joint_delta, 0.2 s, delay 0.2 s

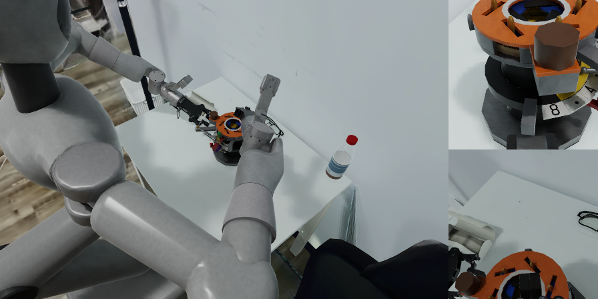R joints 82 69 -95 -112 99 16 4, 488 -103 267, 56 71 -43, 65 -70 -31, 0. L joints -67 51 111 -82 -67 -23 -25, 454 75 98, 34 -88 -34, -93 -36 -1, 22. Camera 21 -565 878, 39 49 -78, 78 -63 0

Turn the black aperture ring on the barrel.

R520435503452582572343500 L500500500500500500500499
